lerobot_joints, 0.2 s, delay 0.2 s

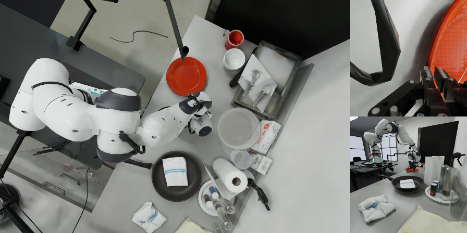R joints 3 62 20 -100 28 139 -49, 461 321 43, -41 49 -77, -50 58 64, 13. Camera 454 127 1080, -2 3 -100, 89 46 0
{"j1.pos": 3.1, "j2.pos": 61.6, "j3.pos": 19.6, "j4.pos": -100.4, "j5.pos": 27.7, "j6.pos": 139.3, "j7.pos": -49.2, "grip.pos": 14}

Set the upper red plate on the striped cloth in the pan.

{"j1.pos": 3.3, "j2.pos": 62.1, "j3.pos": 19.6, "j4.pos": -99.7, "j5.pos": 27.6, "j6.pos": 139.1, "j7.pos": -49.1, "grip.pos": 14}
